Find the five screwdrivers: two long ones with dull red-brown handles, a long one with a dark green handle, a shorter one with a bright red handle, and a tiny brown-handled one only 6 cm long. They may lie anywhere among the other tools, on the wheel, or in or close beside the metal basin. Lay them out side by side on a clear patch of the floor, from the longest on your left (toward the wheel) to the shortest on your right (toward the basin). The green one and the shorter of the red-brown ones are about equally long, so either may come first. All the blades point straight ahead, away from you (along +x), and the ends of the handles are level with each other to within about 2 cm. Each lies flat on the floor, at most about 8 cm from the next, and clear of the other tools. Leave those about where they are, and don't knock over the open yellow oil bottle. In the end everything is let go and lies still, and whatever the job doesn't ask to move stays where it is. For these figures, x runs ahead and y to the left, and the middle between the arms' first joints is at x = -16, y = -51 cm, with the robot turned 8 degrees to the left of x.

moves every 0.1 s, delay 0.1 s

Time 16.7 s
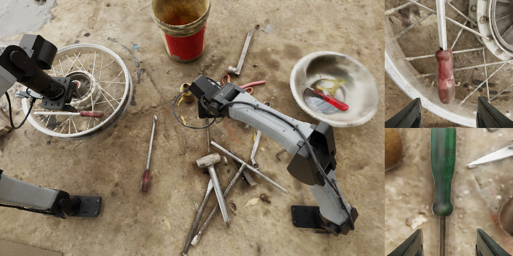C571 R514672329494595532600505506045 L397643323498600502504498600048

R500467504506504504500 L499506491494498500500
R500467504506503504500 L499506491494498500500
R500469504506503504500 L499506492495499501500
R500475503505502503500 L499505492495499501500
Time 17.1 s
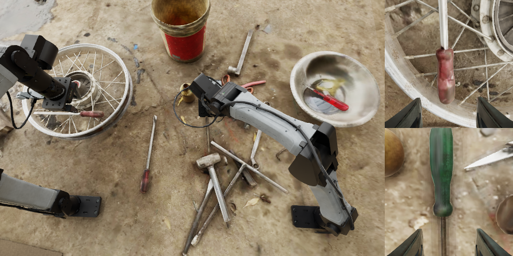C571 R513667330492593535600507503045 L398644322498600501503499600048

R501485501503501501500 L499502493496500501500
R501498500 L499501495
R500507498 L499500498
R500508498
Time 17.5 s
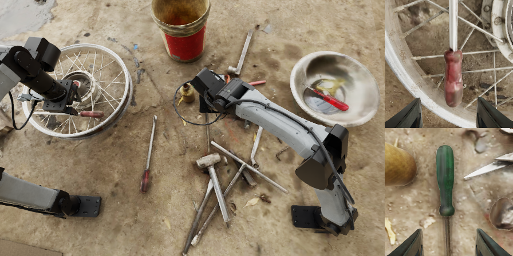C571 R514661331491592539600509502045 L398645320498600497502503600048

R500508498
R500508498
R500508498
R500507498
R499507498
R499507499
R499507499
R499505500
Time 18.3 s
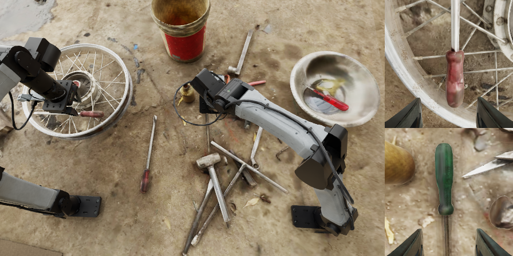C571 R514663330492592538600508502045 L397645320498600497502503600048

hold
hold
R499497501
R499497501
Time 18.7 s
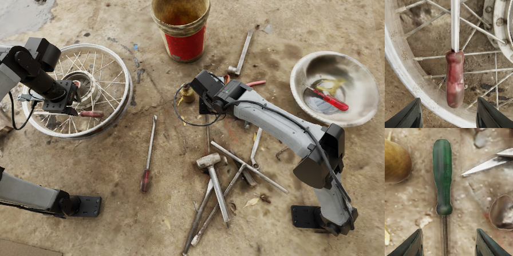C571 R514664330492592538600508502045 L397645320498600497502503600048

R499498500
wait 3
R499502503500499501500
R498505506
R497513511501498502500
R497521516501498502500
R497527517
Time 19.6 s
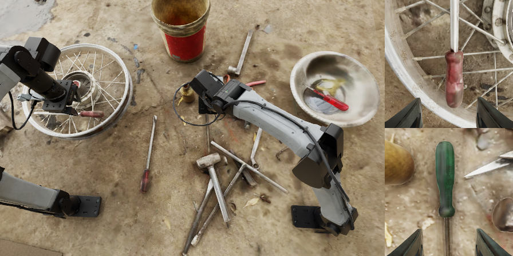C571 R512665332491592539600509503045 L397645320498600497502503600048

R499532516
R500532515
R499530514499498500500
R499526512
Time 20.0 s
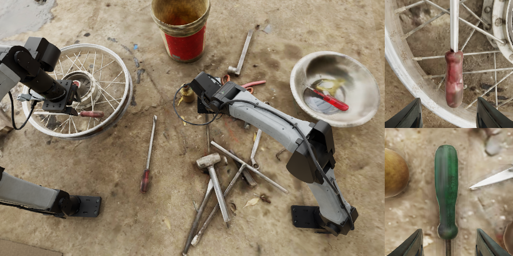C571 R512673335491592538600508503045 L397645320498600497502503600048

R499523511
R498515510
R498507510
R498502509
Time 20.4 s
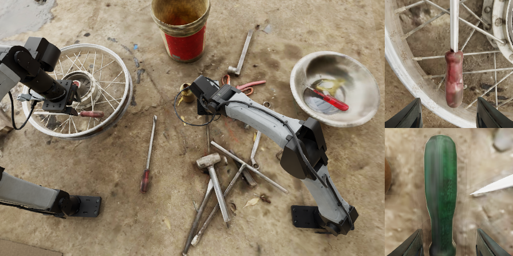C571 R512680336492593537600507504045 L397645320498600497502503600048

R498501507
R499501507
R500502506
R500502506
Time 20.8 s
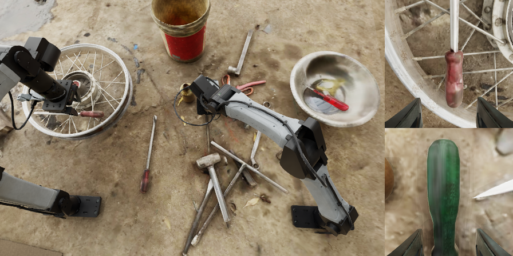C571 R512680337491592537600508504045 L397645320498600497502503600048

R500502505
R500503502
R499502500
hold
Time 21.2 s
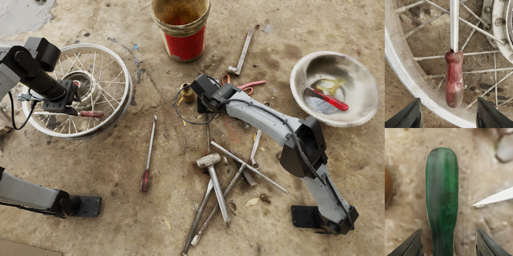C571 R512680338490592537600509505045 L397645320498600497502503600048

hold
hold
hold
R501500500500500500460 L500503503501500500500
R501500500500500500460 L501507506502500500500
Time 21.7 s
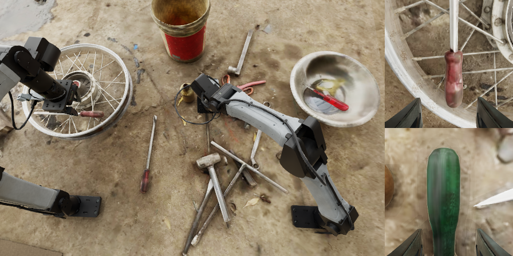C571 R512680338490592538599509505026 L397645321498600497502503600048

R501493499499503499475 L501516507502499500500
R502486498499505498481 L501524507
R503464499501505500481 L500531502
R506445499504505502480 L500533501
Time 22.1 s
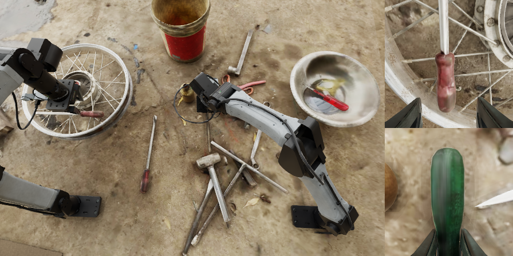C571 R511678339490592537599509504021 L398650323498600499502501600048

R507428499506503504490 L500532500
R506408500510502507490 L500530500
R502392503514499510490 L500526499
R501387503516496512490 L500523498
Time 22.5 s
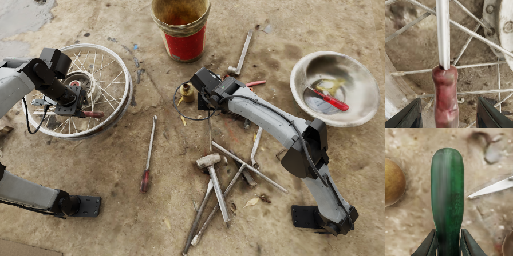C571 R512665338488591539599511504000 L398658323498600499502501600048

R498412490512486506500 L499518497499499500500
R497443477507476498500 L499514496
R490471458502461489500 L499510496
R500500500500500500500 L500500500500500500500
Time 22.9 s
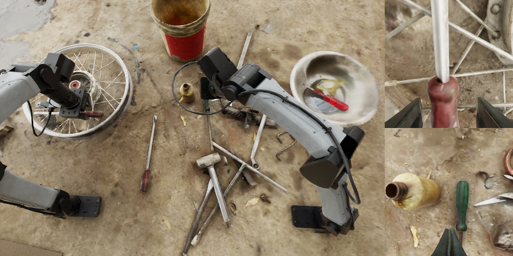C571 R510644336477586546596514522000 L398661323498600500502500600048

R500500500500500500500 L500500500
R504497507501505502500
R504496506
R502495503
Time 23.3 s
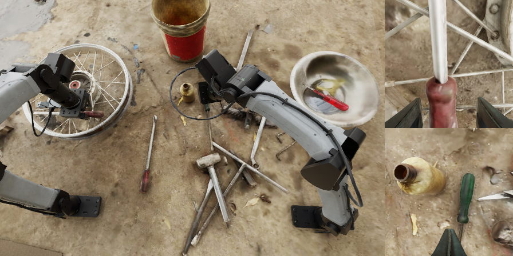C571 R510645335476587544596514524000 L398661323498600500502500600048

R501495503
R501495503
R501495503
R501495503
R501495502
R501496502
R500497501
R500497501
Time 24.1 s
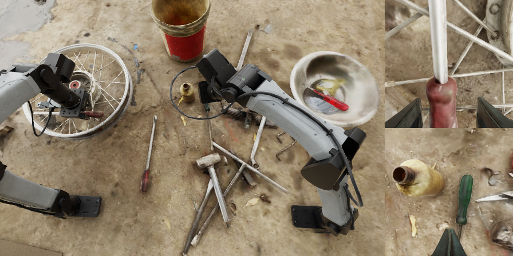C571 R510645335477586545596513524000 L398661323498600500502500600048

R500497501
R499503501501502501514 L500502497
R498508502501502502507 L500503496498499500500
R499525499500504499515 L499505494
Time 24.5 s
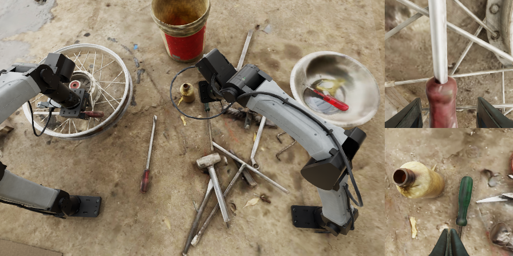C571 R509645336477586546596514523010 L398661323498600500502500600048

R502539494498506497508 L499506493497499500500
R505543491496508495524 L500506493
R505542490496510494517 L500506493
R502534490497509495519 L500505494
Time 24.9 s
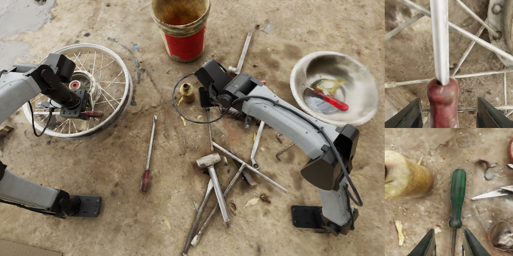C571 R512655336483588545598510516033 L398662323498600499502501600048

R502535489496508494510 L500505494
R503531489495506495509 L500504495
R504525491496504495500 L500504495
R504518492496503496500 L500503496
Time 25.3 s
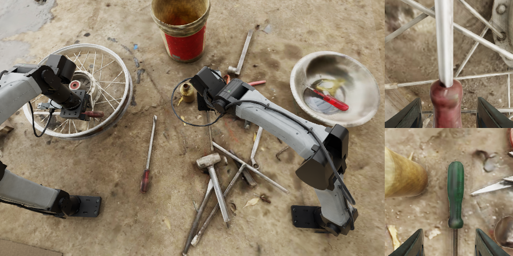C571 R511660335488588545599509509046 L397663322498600498502502600048

R504515492497501496500 L500502498
R503515492497501496500
R503515491496500496500
R503515492496500496500
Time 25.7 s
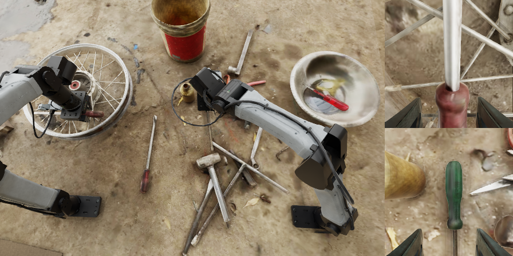C571 R511661334489588546599509508046 L397663321497600497502503600048

R503512493497500496500
R503507495498500498500
R503502498
hold
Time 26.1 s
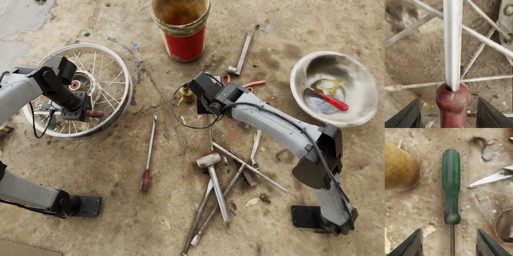C571 R512665332492590542600505508046 L397663321497600497502503600048

R500495501
R499494502
R499494502
R499494502
R499494502
R499494502
R499494502
R499495502
R499495501
R499495501
R498495501
R499495501
R499495500
R499495501
R499496500
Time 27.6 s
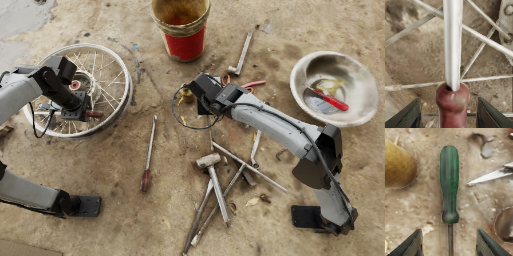C571 R512665332492590543600505508046 L397663321497600497502503600048

R499497500
R499498500
hold
hold
